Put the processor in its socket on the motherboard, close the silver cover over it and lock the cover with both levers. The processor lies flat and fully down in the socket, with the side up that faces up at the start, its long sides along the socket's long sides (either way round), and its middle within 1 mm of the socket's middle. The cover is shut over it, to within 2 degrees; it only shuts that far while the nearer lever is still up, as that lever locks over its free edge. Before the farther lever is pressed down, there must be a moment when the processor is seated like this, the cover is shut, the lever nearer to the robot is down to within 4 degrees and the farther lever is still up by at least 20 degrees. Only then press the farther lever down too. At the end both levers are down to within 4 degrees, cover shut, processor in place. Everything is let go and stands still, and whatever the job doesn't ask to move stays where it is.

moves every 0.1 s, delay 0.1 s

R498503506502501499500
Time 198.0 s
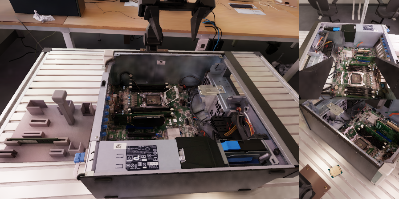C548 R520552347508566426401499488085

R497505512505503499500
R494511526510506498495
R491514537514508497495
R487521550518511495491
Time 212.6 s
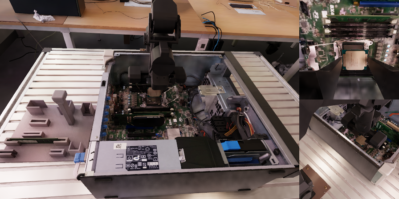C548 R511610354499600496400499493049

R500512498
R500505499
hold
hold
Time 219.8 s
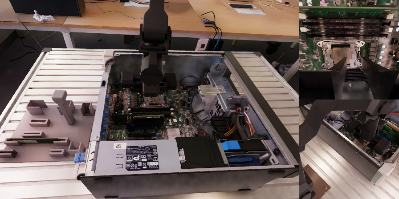C548 R503613355493600500400493493037

R494486503499500510525
R493489503499501510515
R491495506499501512524
R488499508499501514511
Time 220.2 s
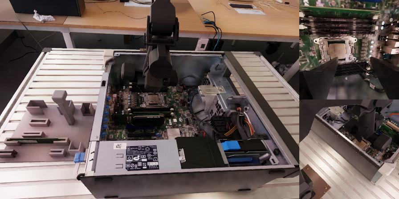C548 R501608357478598499403478494069

R490503514499500511512
R492503518499500507500
R495502515500501503500
R498501511
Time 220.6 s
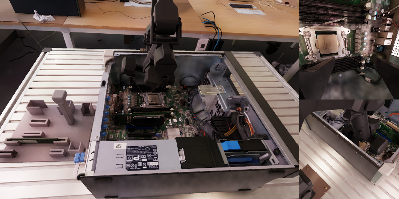C548 R497609363467594499406467494079

R499500505
hold
hold
hold
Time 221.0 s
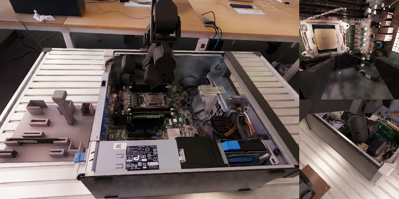C548 R497609364467594499406467494079

R505497500499500498495
R511495502500499495495
R518490501500499490490
R522488502501500486491
R523490501501500483490
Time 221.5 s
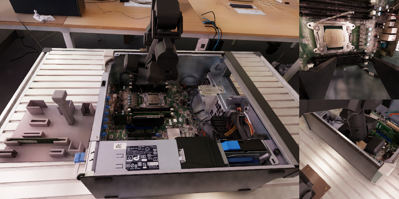C548 R504606364479598499403479493058

R523493501501500482490
R522502501501499484490
R521509501501499487490
R518516501501500491490
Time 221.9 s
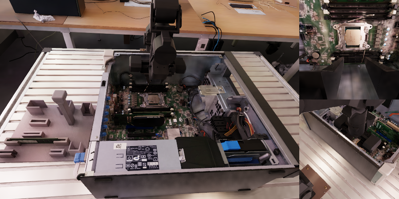C548 R512606365500600500400500494050

R515519501501500494490
R511519501500500497496
R508517500500500498491
R505514500500500499493
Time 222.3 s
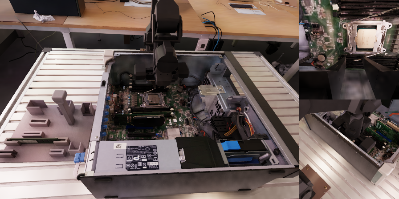C548 R517613365506600500400506493018

R503511500501500499508
R501508501
R500506500
R500504500
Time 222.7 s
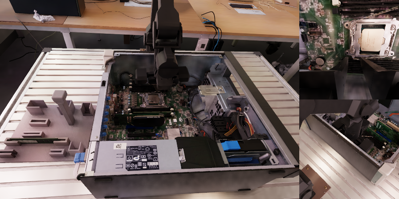C548 R518616365507600501400507493025

R501503500
R500502501
hold
R499496500
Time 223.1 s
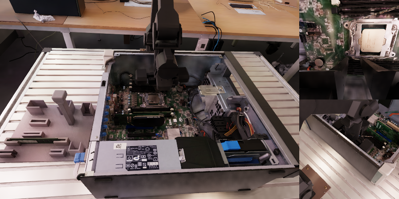C548 R518617365507600501400507493025

R499489500
R499484498
R499484499
R499491499
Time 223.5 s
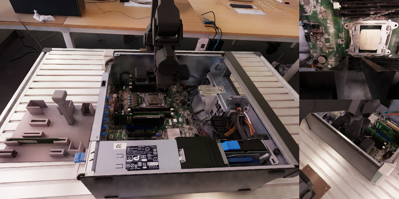C548 R517612365507600501400507494025

R500497499
hold
hold
R497495493
R495490486
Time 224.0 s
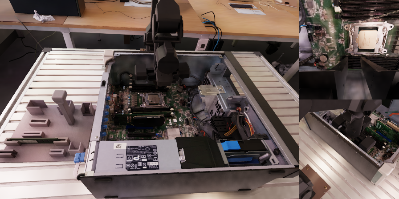C548 R516610363507600501400507494025

R492483474
R491480467
R489485464
R489493465
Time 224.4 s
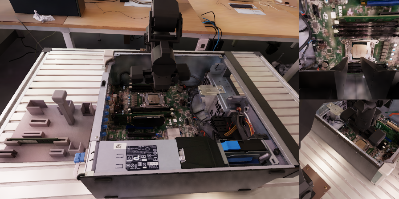C548 R513604350507600501400507494025

R490505475
R492512485
R492517495
R492517498
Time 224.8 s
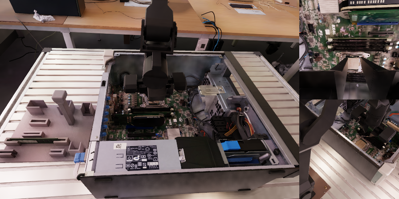C548 R509608344507600501400507494025

R493517501
R494516501
R496513501
R497511500
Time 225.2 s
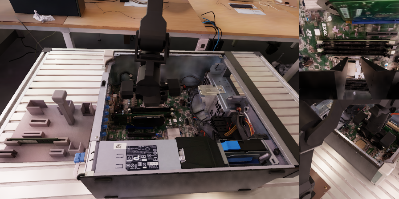C548 R507614345507600501400507494025

R500508500
R500506501
R500503501
R500502500
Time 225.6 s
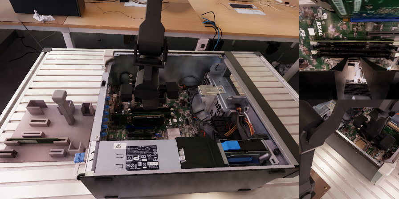C548 R507617345507600501400507494025

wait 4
R501495501
R502490502500499501500
R503481505499500502517
R504475508499500503517
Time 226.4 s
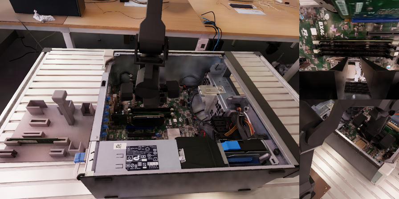C548 R507614346506600501400506493034

R505472511499500503527
R506473513499500503516
R506473514499500503528
R506474514500500502514
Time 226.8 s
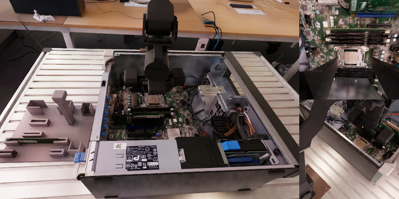C548 R510602351502600501400502492075

R504480511500501501517
R503485507499501501505
R501493503499500501505
R499497501
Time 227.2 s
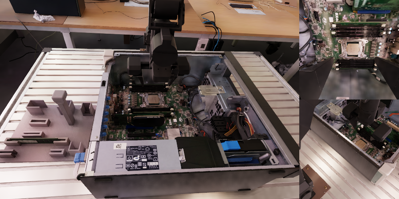C548 R511597354501600500400501493085

hold
hold
hold
hold
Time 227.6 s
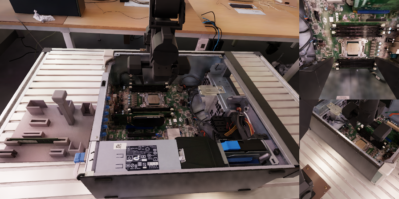C548 R511597354501600500400501493085

hold
hold
hold
hold
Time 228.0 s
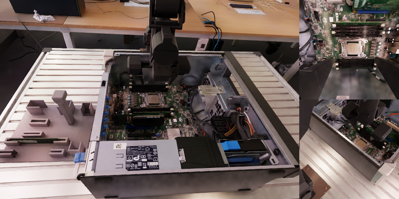C548 R511597354501600500400501493085

hold
hold
hold
hold
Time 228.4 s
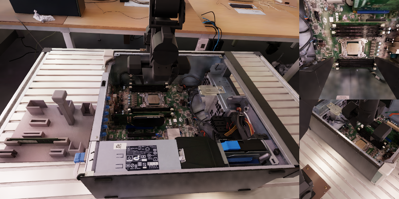C548 R511597354501600500400501493085

done
